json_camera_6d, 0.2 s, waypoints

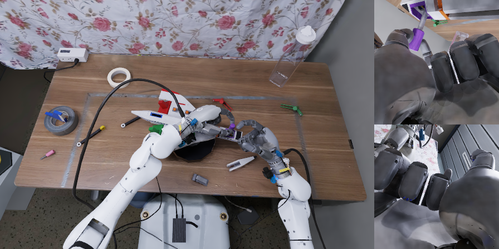R 162 37 657, -88 -6 -48, 19 87 -45, 44, tips -43 -141 234, -39 -195 236, -13 -144 135, 8 -147 132, 28 -154 129. L 162 11 804, 72 44 53, 24 -89 39, 14, tips -56 154 222, -57 177 223, -25 147 126, -5 154 128, 13 161 121. Camera 947, 1 -43 -90
{"right": {"position": [0.162, 0.037, 0.657], "rotation": [-0.445, 0.487, 0.752, 0.185, 0.871, -0.455], "gripper": 0.044, "thumb": [-0.043, -0.141, 0.234], "index": [-0.039, -0.195, 0.236], "middle": [-0.013, -0.144, 0.135], "ring": [0.008, -0.147, 0.132], "little": [0.028, -0.154, 0.129]}, "left": {"position": [0.162, 0.011, 0.804], "rotation": [-0.644, 0.156, 0.749, 0.243, -0.886, 0.394], "gripper": 0.014, "thumb": [-0.056, 0.154, 0.222], "index": [-0.057, 0.177, 0.223], "middle": [-0.025, 0.147, 0.126], "ring": [-0.005, 0.154, 0.128], "little": [0.013, 0.161, 0.121]}}

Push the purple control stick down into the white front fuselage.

{"right": {"position": [0.162, 0.037, 0.657], "rotation": [-0.434, 0.492, 0.755, 0.177, 0.868, -0.464], "gripper": 0.047, "thumb": [-0.043, -0.142, 0.234], "index": [-0.039, -0.194, 0.236], "middle": [-0.013, -0.144, 0.135], "ring": [0.008, -0.147, 0.132], "little": [0.028, -0.154, 0.129]}, "left": {"position": [0.159, 0.013, 0.809], "rotation": [-0.656, 0.165, 0.737, 0.234, -0.883, 0.406], "gripper": 0.000, "thumb": [-0.057, 0.153, 0.223], "index": [-0.057, 0.177, 0.223], "middle": [-0.025, 0.147, 0.126], "ring": [-0.005, 0.154, 0.128], "little": [0.013, 0.161, 0.121]}}
